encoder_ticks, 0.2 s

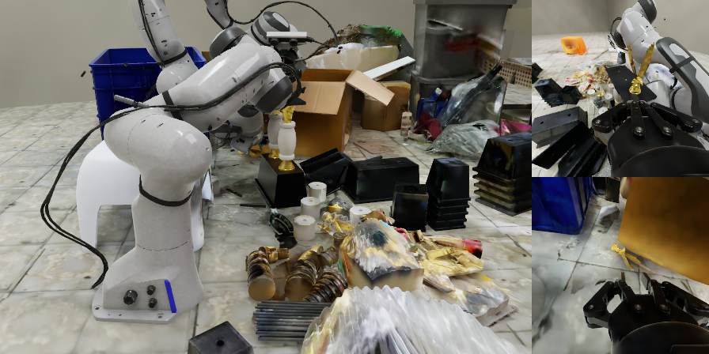R joints 39 64 51 -95 45 206 78, 251 416 66, 13 76 -63, 98 1 21, 44. L joints -11 -21 29 -146 -45 87 -48, 321 244 326, -22 -89 -41, -97 24 0, 0. Camera 113 -1140 575, 11 92 -37, 99 -12 0
2490,2771,2627,969,2563,4394,2936,44,1926,1813,2380,387,1536,3043,1499,0

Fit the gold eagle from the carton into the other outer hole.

2527,2790,2606,999,2540,4418,2939,44,1915,1862,2382,391,1541,3063,1542,0
